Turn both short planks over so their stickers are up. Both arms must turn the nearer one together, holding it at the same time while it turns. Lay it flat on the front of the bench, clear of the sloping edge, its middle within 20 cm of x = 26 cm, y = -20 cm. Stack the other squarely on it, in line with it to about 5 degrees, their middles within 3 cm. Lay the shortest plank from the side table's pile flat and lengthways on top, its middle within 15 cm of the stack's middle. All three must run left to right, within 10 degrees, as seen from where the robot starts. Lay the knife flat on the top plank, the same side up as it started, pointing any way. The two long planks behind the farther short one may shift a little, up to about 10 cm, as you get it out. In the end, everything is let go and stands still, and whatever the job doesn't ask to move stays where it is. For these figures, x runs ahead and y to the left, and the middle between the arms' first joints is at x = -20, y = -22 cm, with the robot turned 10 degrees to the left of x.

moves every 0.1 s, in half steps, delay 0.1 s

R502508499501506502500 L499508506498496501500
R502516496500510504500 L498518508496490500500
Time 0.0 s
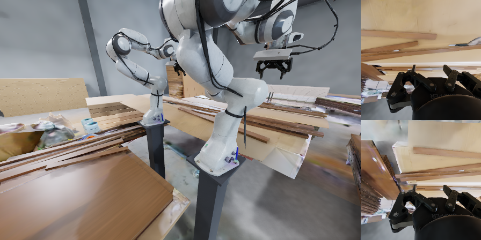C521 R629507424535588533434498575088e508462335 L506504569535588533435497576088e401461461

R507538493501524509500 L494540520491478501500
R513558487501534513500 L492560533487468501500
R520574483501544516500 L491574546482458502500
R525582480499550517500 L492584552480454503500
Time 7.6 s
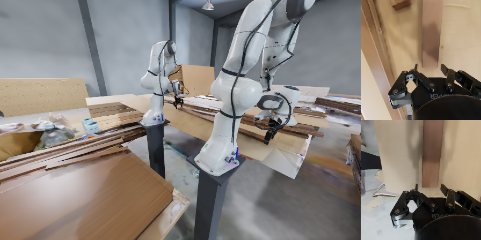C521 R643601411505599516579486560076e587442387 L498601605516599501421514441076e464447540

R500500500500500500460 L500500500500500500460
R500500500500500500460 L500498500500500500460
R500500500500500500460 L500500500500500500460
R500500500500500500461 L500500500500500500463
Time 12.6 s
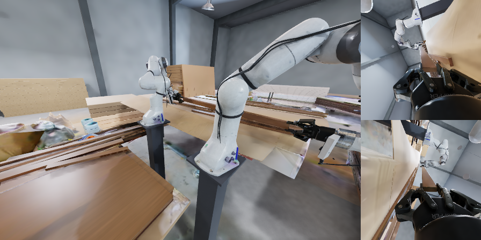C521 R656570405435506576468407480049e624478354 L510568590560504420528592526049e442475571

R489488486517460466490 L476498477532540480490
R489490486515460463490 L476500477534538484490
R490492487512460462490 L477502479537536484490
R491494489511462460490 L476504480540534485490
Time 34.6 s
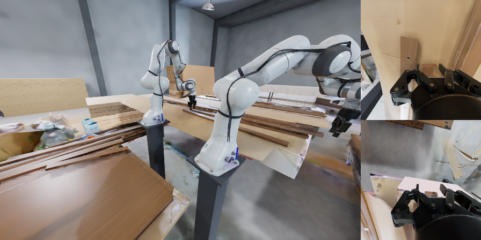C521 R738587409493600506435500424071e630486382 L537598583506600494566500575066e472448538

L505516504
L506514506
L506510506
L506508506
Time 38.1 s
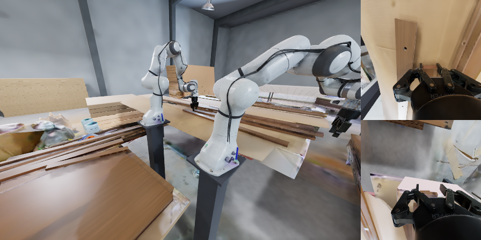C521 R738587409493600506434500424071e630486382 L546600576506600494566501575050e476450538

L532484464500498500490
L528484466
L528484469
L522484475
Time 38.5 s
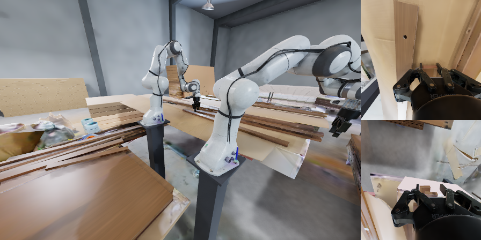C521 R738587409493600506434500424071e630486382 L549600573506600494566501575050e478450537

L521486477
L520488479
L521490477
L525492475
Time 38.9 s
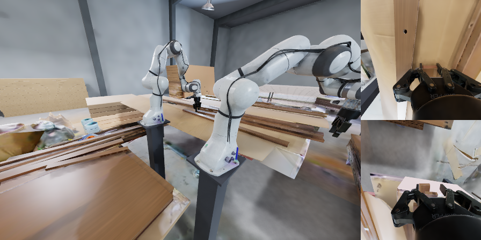C521 R738587409493600506434500424071e630486382 L551600571506600494565501576050e479450536

L523492476
L521494480
L517496485
L514498489
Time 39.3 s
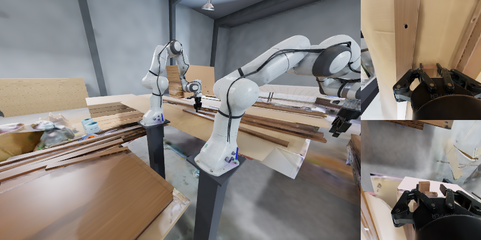C521 R738587409493600506434500424071e630486382 L552600569506600494565501576050e479450536

L513498490
L511498491
L511498491
L511498491
L511498491
L511498491
L509498492
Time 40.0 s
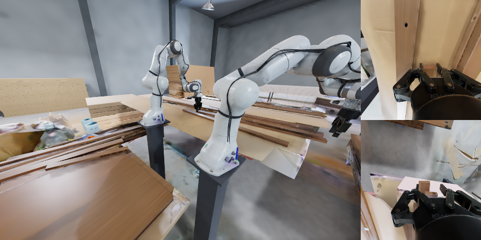C521 R738587409493600506434500424071e630486382 L552600568506600494565501576050e480450536

L507498496
L503498498
hold
hold
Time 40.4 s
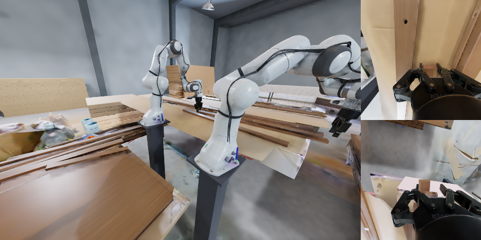C521 R738587409493600506434500424071e630486382 L554599568507600494565500576050e480450535

hold
R505504504
R510506508500498500500
R509520511
R507532512
R504542510
R501546509
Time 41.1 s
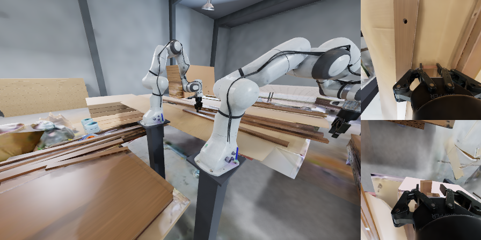C521 R739590410492599507434501425071e631489382 L554599568507600494565500576049e480450535

R502534508
R501530506
R503524505
R502520503
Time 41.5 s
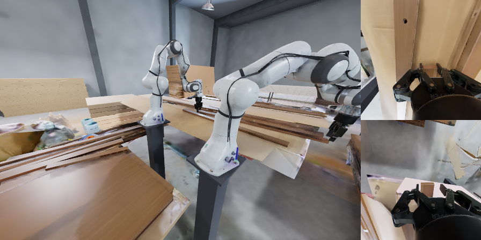C521 R739596410492599508434501425071e632492382 L554599567507600494565500576049e480450535

R502516503
R502516503
R502516503
R502516503
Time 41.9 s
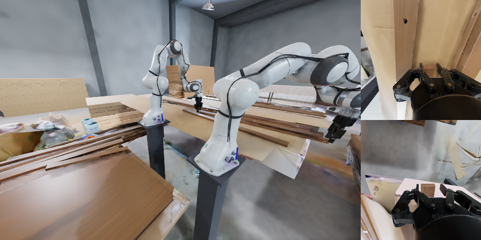C521 R738598411492599508434501425071e633494382 L554599567507600494565500576049e480450535

R501516502
R501514502
R501510502
R503504501496496498500
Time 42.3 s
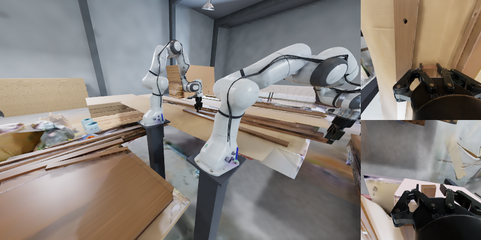C521 R738601411492599508434501425071e633495383 L554599567507600494565500576049e480450535

R503502501496496498500
R503500501496496498500
R500500500496496498500
hold
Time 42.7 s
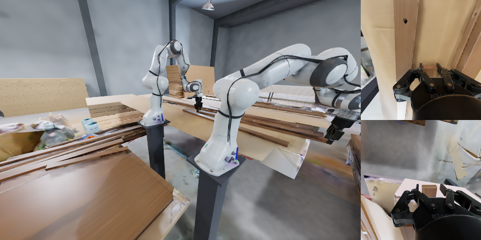C521 R739601412493599508434502425071e633495383 L554599567507600494565500576049e480450535

R500500493
R499500491
R499500491
R499500494
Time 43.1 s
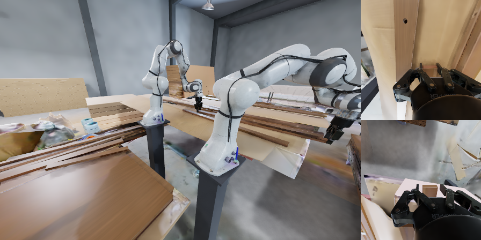C521 R739601412493600507435501424071e633495383 L554599567506600494565501576049e480450535

R498500497
hold
hold
hold
R497498499500500500460
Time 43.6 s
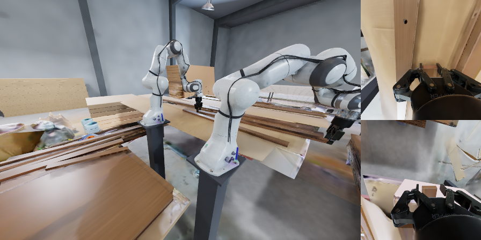C521 R739601411493600507436501424071e633495383 L554599568506600494565501576049e480450535

R497498499500500500460
R497498499500500500460
R496498500498500501466
R496500500498500501471
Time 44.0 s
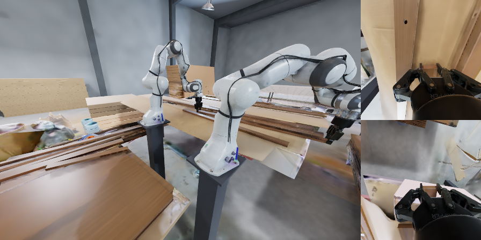C521 R739601411494600507436501424050e633495383 L553599568506600494565501576049e480450535

R496500500498500501471
R496500500498500501471
R496500500
R496500500
R496500500
R497500499
R487496490502502503490 L502496499
R479492480502504503490 L502490499501502497490
R458490458507506507490 L503488498496506493490
R441488438510510513490 L505486497493508488490
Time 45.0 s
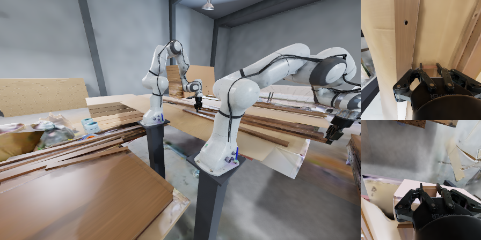C521 R738601410493600506435500424050e632493382 L553599568506600493566501575050e479450536

R440488436513510513490 L505486497492508486490
R432482436519512516490 L503484498488508484490
R430476440523512519490 L501482497484508482490
R436472450524510516490 L498484497485506483490
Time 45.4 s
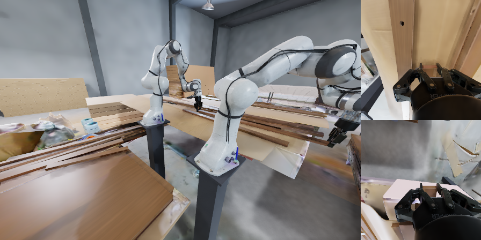C521 R729601400486599510431498428050e630486377 L554597568512598487571501571050e475449538

R429450461526510524490 L487468498477504481490
R425428473529510529490 L478450502471502480490
R420402493527510537490 L462430511461500482490
R417388511526510543490 L453414519457498487490
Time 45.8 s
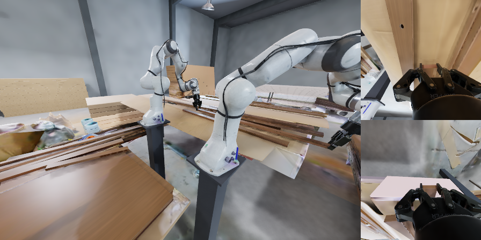C521 R716597392472594518428492431050e628481371 L551593567520594471574505567049e468449542

R420386523523510545490 L448406527453494492490
R427388531518512545490 L448402527453492496490
R436402530514514545490 L452410525452490502490
R441414527509516546490 L457420522451490504490
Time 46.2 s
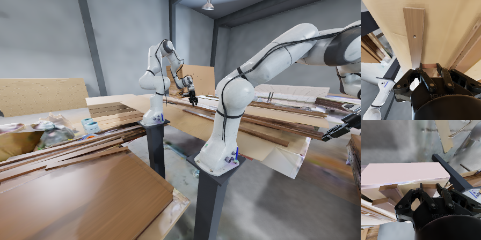C521 R700583394450583523430476433050e626477369 L540581572521583448574521564049e459448545

R446426526508518547490 L459432521451488509490
R450434526505520546490 L464444522450486510490
R453442527503524547490 L467454523449484513490
R452446529502526548490 L469460526447484514490
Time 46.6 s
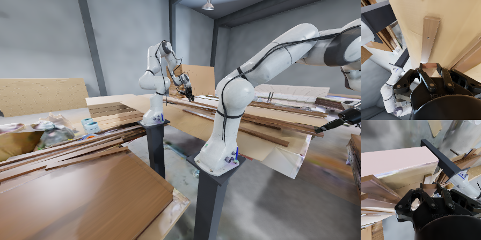C521 R687573395432569524434457438050e627478369 L531570575519570431570539560049e455451549

R452448529500528549490 L470464528447482516490
R452448529500530549490 L470466528446482519490
R463452527497530549490 L477472524448480523490
R472456527497532549490 L484478519449480524490
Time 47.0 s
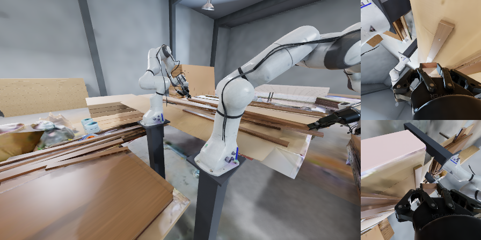C521 R676567397419552528442437448050e628481368 L523564578520552417562559552049e452457557

R487462524496532547490 L493484516450478526490
R496468524494532548490 L501486513450476526490
R501472521493534546490 L509486511450474529490
R504474518493534546490 L513482510450472529490
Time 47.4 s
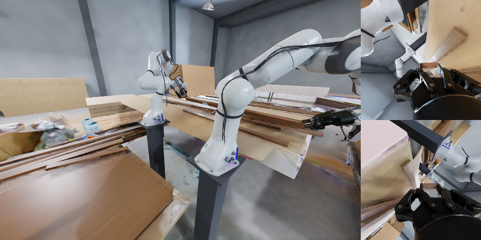C521 R669564399413534535453421461050e630485367 L518563580522535409550576541049e449466564

R504472518492534545490 L513482510451470528490
R504470518492536545490 L513480510452468529490
R504468518489536544490 L513480510453468531490
R502468518488536542490 L511478510454468533490
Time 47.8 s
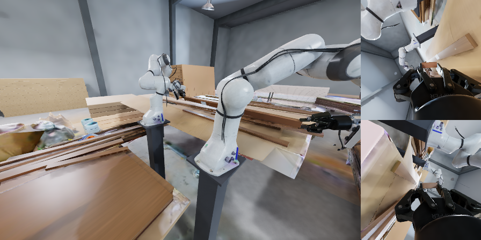C521 R667563400412520544466410474050e631489365 L516562581529521406536588531049e448471569

R496468517487536541490 L509480511457468533490
R493466516487536541490 L507480512457468533490
R491464515486538539490 L505482511458468535490
R491460515484538538490 L502484508459468537490
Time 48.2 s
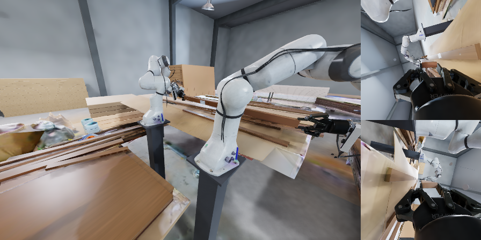C521 R664563401417507556486401491050e631489362 L515559584541507409516598515049e445474570

R494458513482540535490 L503488505462468537490
R498458513480540533490 L506490501463466539490
R506464513479542531490 L510494496466466540490
R513470513477542531490 L513496494468464543490
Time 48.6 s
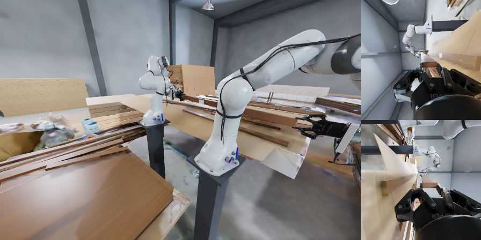C521 R661562402426501567504400507050e628484361 L513559586552499415499600499049e442474570

R517474513476542529490 L514496492471464544490
R522478512476542529490 L514496492473464547490
R522478512472542527490 L513496490477464550490
R524478513472540527490 L512496488478464551490
